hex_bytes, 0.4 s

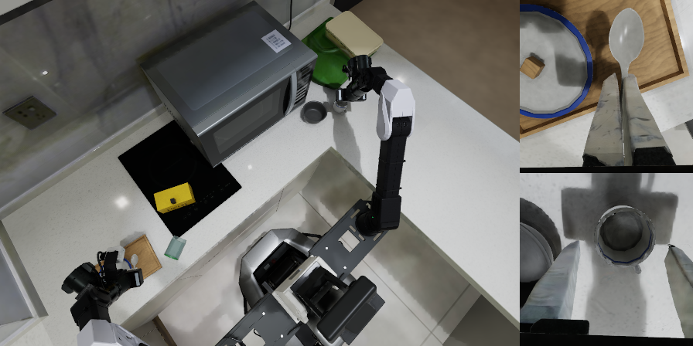R 348 858 635, -2 93 35, 100 1 4, 68. L -412 870 -23, -5 94 34, 99 -1 17, 5. Camera 926, 0 94 34, 100 0 0

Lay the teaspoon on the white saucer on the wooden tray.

8008008008008008004F27C179B8578087F97A2FFF
